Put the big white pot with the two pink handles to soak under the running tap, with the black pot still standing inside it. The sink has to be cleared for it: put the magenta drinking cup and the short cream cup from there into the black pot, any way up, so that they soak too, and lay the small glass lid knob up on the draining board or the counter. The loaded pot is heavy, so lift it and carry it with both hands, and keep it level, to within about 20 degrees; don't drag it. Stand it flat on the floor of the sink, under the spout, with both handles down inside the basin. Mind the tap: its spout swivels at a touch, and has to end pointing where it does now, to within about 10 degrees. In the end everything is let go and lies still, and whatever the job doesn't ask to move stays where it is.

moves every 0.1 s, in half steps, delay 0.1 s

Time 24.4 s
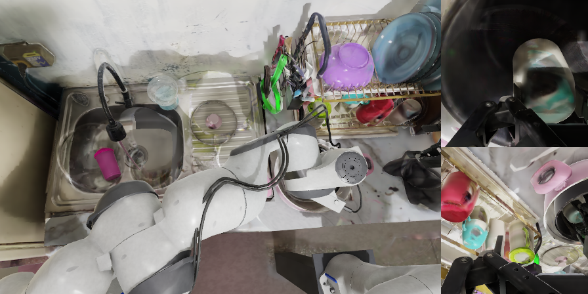C573 R628667309466590527438500422087e632587174 L580722304511596524412499547056e471615246

L496506498
L496502498
L496502498
L496502498
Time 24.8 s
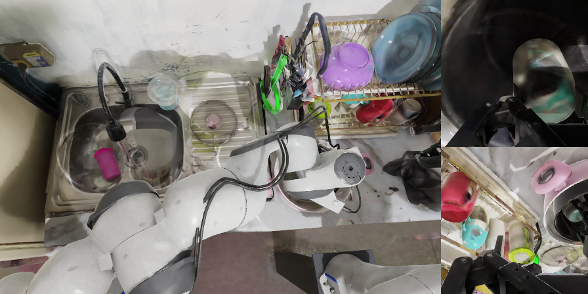C573 R628667309466590527438500422087e632587174 L580722304511596524412499547056e471616246

L494502498
L494500498
L494498498
L494496496
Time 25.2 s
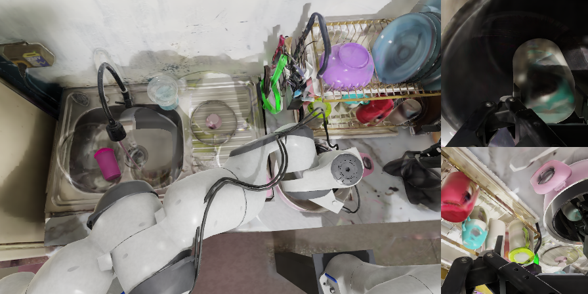C573 R628667309466590527438500422087e632587174 L581723304513596525411500546056e471615246

L494496496
L496496496
L498496498
hold
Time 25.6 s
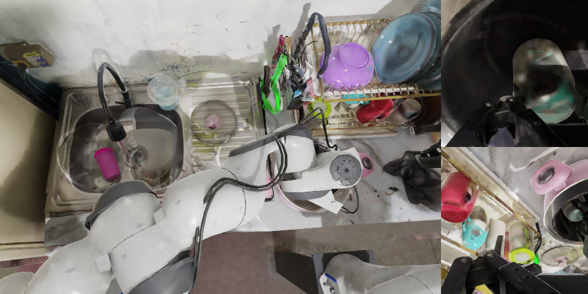C573 R628667309466590527438500422087e632587174 L580723304513596525411500546056e471615246

hold
hold
hold
hold
